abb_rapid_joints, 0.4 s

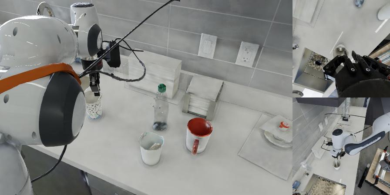R joints 17 16 23 -101 -6 117 -97, 503 391 342, 0 2 -100, -66 -75 -1, 28. Camera 91 -242 950, 56 50 -66, 67 -74 0
MoveAbsJ [17.1,15.5,22.9,-100.5,-6.5,116.6,-96.6], vmax, fine, tool0;
g_MoveTo 27.9;

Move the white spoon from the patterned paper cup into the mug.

MoveAbsJ [19.5,20.8,22.8,-93.7,-9.0,114.1,-94.4], vmax, fine, tool0;
g_MoveTo 28.5;
